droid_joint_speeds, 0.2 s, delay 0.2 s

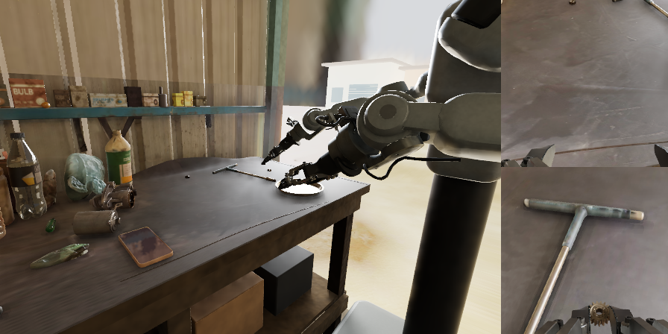R joints 2 58 -55 74 90 -25 28, 722 -66 57, 68 25 -69, 34 -94 0, 19. L joints 117 -68 -72 -136 -23 33 32, 295 330 143, 78 -22 -59, -29 -96 -2, 89. Camera -45 863 355, 65 -71 -26, -73 -68 1

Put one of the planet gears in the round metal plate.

[-0.02, -0.20, -0.08, 0.34, -0.15, 0.01, -0.13, 1.00, 0.00, 0.00, 0.00, 0.00, 0.00, 0.00, 0.00, 0.00]
